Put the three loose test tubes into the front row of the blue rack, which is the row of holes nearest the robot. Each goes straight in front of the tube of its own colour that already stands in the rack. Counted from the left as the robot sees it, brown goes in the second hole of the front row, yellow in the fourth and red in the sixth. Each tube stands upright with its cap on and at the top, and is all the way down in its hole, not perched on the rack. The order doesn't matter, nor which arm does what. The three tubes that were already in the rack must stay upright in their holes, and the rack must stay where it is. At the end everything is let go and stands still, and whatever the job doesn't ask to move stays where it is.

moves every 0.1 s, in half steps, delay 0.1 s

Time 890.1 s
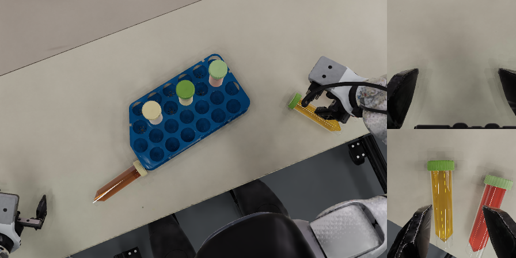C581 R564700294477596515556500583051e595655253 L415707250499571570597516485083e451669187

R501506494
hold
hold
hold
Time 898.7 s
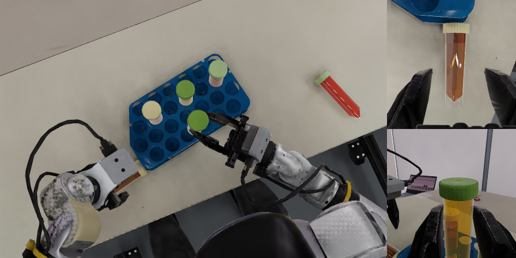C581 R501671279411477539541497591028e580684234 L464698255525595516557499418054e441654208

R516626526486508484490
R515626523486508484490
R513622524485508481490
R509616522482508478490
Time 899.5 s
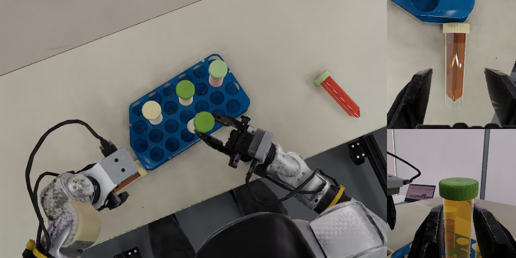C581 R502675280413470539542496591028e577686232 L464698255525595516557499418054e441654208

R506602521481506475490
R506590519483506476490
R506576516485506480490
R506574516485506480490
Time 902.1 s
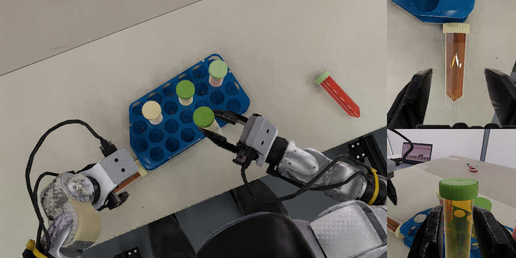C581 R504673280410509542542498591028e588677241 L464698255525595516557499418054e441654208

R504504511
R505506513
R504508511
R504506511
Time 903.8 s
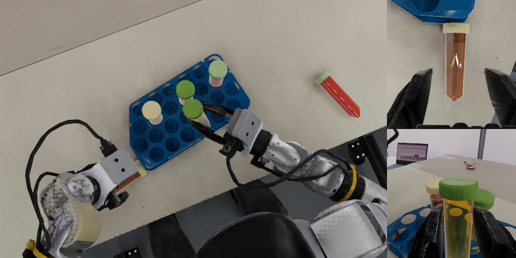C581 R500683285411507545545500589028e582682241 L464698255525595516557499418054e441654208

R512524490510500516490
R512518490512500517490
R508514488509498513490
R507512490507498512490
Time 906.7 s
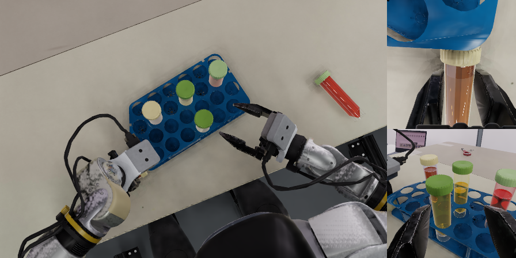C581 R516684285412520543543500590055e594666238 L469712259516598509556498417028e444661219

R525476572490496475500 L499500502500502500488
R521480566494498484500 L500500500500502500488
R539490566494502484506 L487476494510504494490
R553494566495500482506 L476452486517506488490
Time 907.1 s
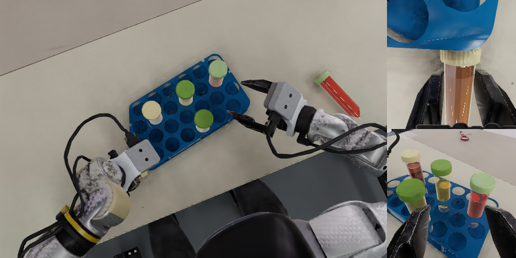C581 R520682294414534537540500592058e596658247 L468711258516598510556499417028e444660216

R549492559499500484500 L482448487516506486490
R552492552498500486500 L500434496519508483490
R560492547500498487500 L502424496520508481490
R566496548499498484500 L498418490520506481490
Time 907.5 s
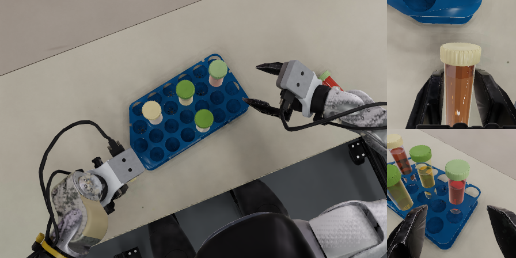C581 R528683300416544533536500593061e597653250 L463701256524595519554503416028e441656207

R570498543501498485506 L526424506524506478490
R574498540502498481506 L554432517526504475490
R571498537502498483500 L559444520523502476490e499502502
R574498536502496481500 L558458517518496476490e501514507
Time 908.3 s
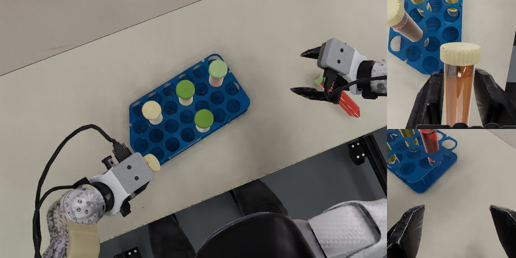C581 R551689306425562522528500596069e597648252 L479685262547577543557511418028e442660205

R569504522502496479500 L540486517514490480490
R572506517502496479500 L535488519515488478490e513530506
R578510513500494473500 L534488521518484476490e516534499
R574510513501494474500 L541484525522482468490
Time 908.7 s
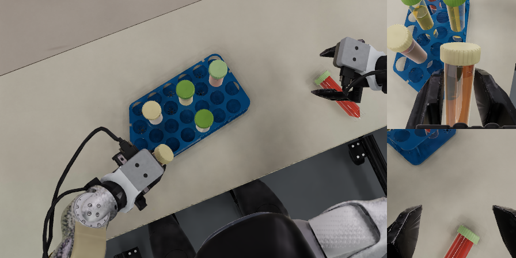C581 R562692306433573516523500597072e596647253 L486683266552565555565512425028e446668207

R561506512500496478500 L538480527524480469490
R547504507500498482500 L525482526522478473490
R540500508502498483500 L519484525521476475490e527534480
R536498509503498484500 L512484521522474477490e526528468
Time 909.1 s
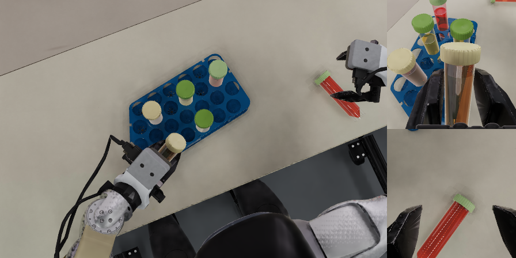C581 R570696305441580510518501598072e596646255 L490680271552547571577510437028e452677205

R533498509503498484500 L515482519523476476490
R533498509503498484500 L511482514523476476490
R531498509503498484500 L503482512524474478490
R524492510503498488500 L501486507518482486490
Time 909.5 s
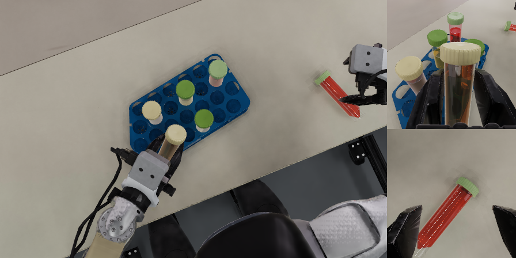C581 R575699304448585506515501599072e595646255 L491678274544531585588505453028e457682199

R520492510503498488500 L501486503516486490490e512502470
R518492509504500487500 L502488501513486491490e510498469
R518494509503498484500 L503490499515484487490
R513492511505500489500 L504490500512490490490
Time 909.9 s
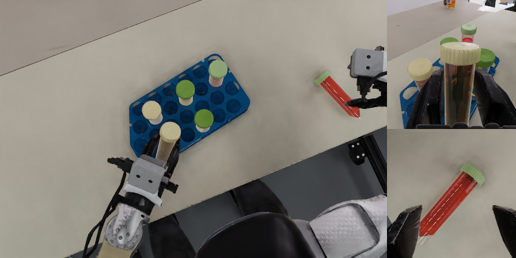C581 R577700302454589503512503599072e595645256 L489677275535522591593503464028e461683194

R513492511503498484500 L504488497513490491490
R514494507500496478500 L501490494514488489490
R514492509502496479500 L502492492512490490490e514496471
R510492512503500488500 L507492495507496495490e501494485
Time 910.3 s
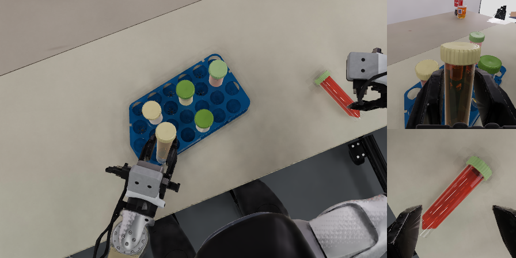C581 R578701301463593499508504600072e595643256 L487676275527514595596501473028e465684190

R508488515506502496500 L512494497
R506486519507504499500 L513498495501504494490
R505484518507504499500e496486505 L513498495500504496490
R505484518507504499500e496486505 L513498495500504496490
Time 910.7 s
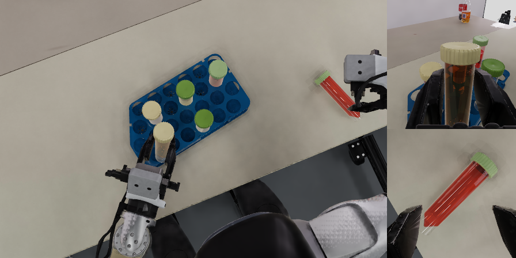C581 R579701301465594499507504600072e595642257 L487675275526512596597502474028e465684188

R505488513504504500500 L511500496
R502494510 L508500497
R499496506 L505500498
L503498499
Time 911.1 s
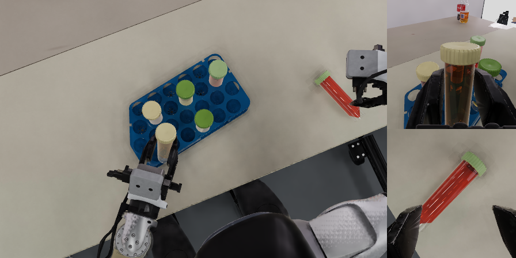C581 R579700303465594502509501600072e594641257 L488676275527512596596501473028e465684188

hold
hold
hold
hold
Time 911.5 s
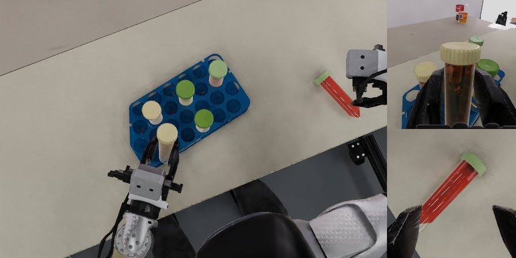C581 R579700302465594501509502600072e594641257 L489675275527512595596501472028e465684189

L507510512504500497490
L515520523508500497490
L513528528507500499490
L510528525
L506522519
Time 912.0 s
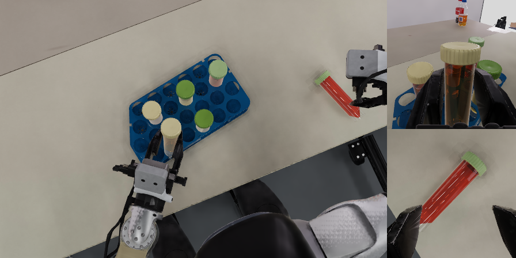C581 R579700302465594501509502600072e594641257 L491679279527508596596499473028e467686190

L505518513
L503522504504500502490
L502532496
L499534488512500499490
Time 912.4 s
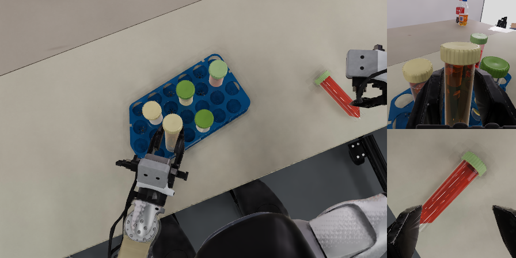C581 R579700302465594501509502600072e594640257 L491683280527508596596499473028e469686190

L498524486520500496490
L498524486520500496490
L501524489513502500490
L503524490511502501490
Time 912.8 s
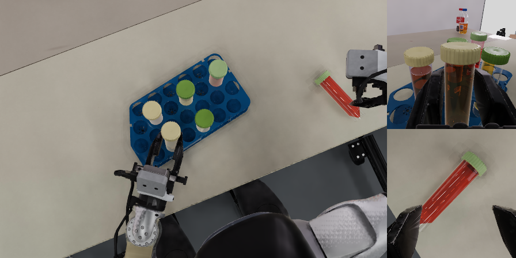C581 R579700302465594501509502600072e594640257 L490686278526495596596499474028e473686186

L503522490510502498490
L503520490512502497490
L503518490512502497490
L503512493509502500490
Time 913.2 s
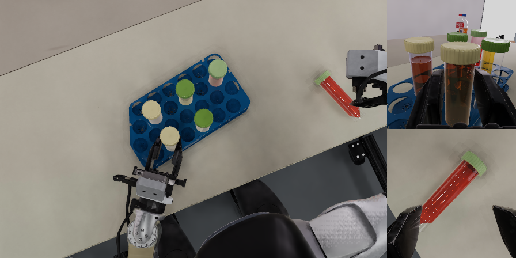C581 R579700302465594501509502600072e594640257 L489689276526488596596499474028e475687186

L504506495
L505504498
L505504498
L505504498
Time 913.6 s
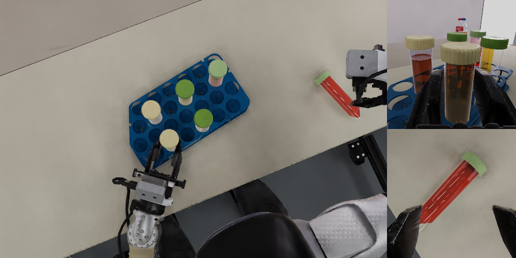C581 R579700302465594501509502600072e594640257 L489690276526486595596500473028e476687186

L504504500
L504502500
hold
hold
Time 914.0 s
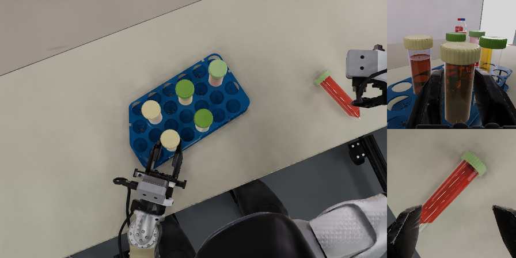C581 R579700302465594501509502600072e594640257 L490690276527486595596500473028e476687186

hold
R495502502499512497475 L500502500498500499517
R489506504498526495475 L500502500500500500517
R484508506497538492486 L500500500500500500512
R480510508497542492500
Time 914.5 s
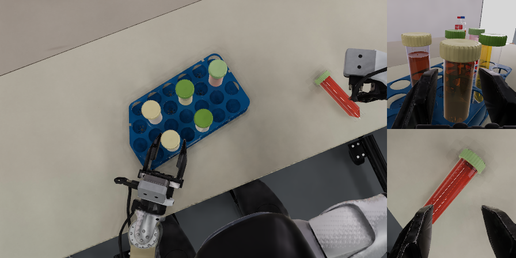C581 R578701303469595504521503598047e594638257 L490690276527487595596500473043e475687185

R481512506495544491500 L491488482
R485516504493546492500 L483480465497500501500
R489522499491546491500 L474470461489498504500
R494526495490546488500 L468462465482498505500
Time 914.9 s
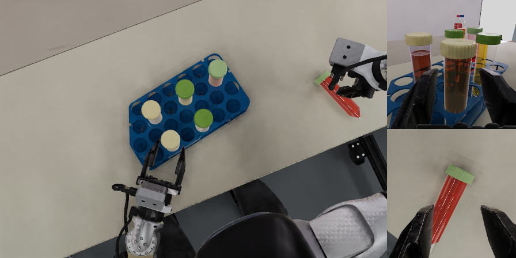C581 R574701306475596512546501589047e593638259 L488689271528490596596501472043e473683181

R499532488488546488500 L465458472478498505500
R501530489489546486500 L460456476476498504500
R502530492490542488500 L459456480476498504500
R501528494492540489500 L458456482475498506500
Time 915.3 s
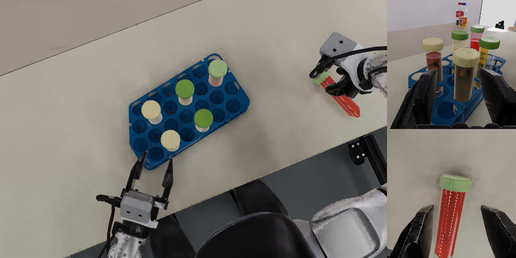C581 R572706306484598513568502573047e592644262 L482682266528506596596501471043e466674175

R502528496493524492500 L461460488479498506500
R502526501496512494500 L464464491482498505500
R505516503500504496487 L473476496490496502500
R504510502502500496487 L485488499495498502500e485474499
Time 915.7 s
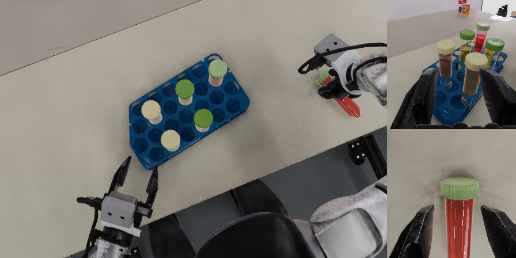C581 R571710305488599510576503565041e590649264 L477676263528518594596501471043e459665173

R505500504504500497493 L490494502e491488500
R502500505 L493498501
R500500504 L490498502
R498500504 L490498502
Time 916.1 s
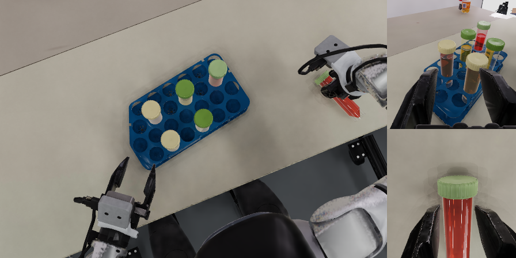C581 R572711305489599511576502565035e590649264 L477676263528519594596500471043e458663173

R498498504502498501481 L493498501
R501498503500498500481 L496500500
R499500502500498500488
R502500501501500498488
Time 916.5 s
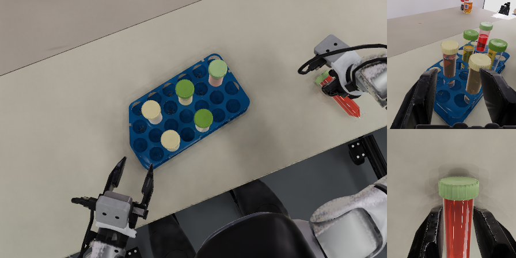C581 R572711305489599511576501565028e590649264 L476676263527518594596501472043e458663173

R502500501501500498488
hold
hold
R484480506505492509490
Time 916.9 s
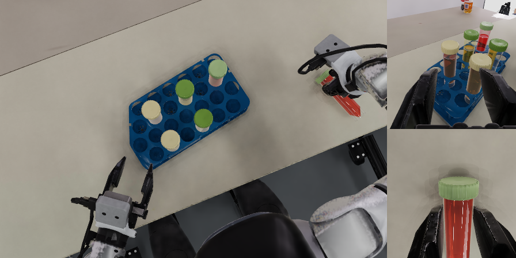C581 R572711305489599512576501565028e590649264 L476676263527519594596501472043e458663173

R468462511511482514490
R446448510516476521490
R430444506516474526490
R437454503514480522490 Le490486502
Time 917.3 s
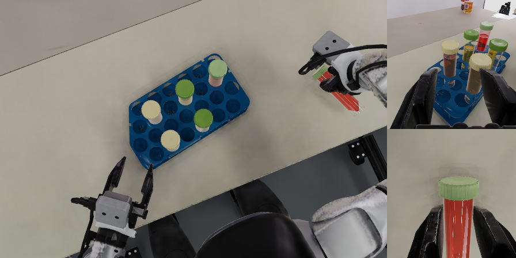C581 R566704306479596517568502573028e591646262 L476676263527519594596501472043e458663173

R432456498514480522490 Le489484504
R427460489515480525490
R435464488514482522490
R429462486516484526490
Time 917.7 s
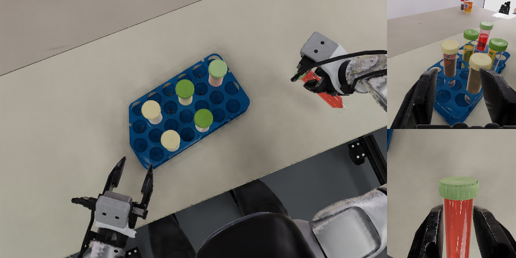C581 R556698305466592520559504581028e593645260 L476676263527519594596501472043e457661173

R422462482517484528490
R432468480513486524490
R432464480514486527490 Le489484504
R428466474515486529490 Le487482505
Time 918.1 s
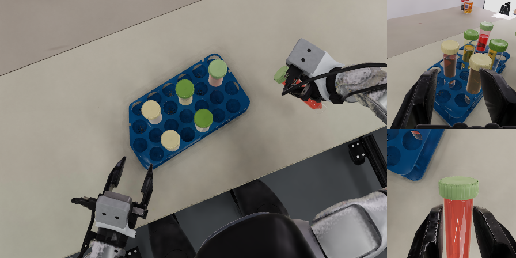C581 R544693302452584524552505585028e594648258 L476676263527519594596501472043e457661173

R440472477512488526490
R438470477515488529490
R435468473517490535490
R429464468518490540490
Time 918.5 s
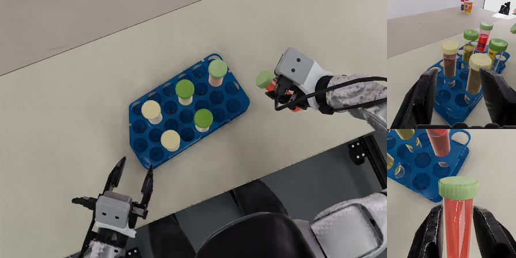C581 R533689298436572527545507589028e594653256 L476676263527519594596501472043e455659174

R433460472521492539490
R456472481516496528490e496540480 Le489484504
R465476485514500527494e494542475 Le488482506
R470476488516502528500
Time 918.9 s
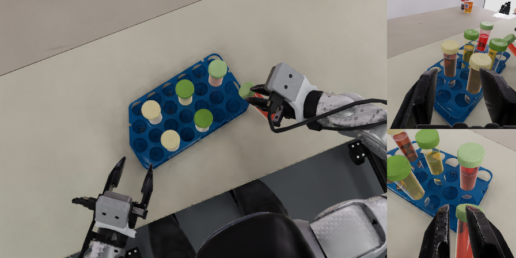C581 R524683294423555531541506591016e594661252 L476676263527519594596501472043e455658174

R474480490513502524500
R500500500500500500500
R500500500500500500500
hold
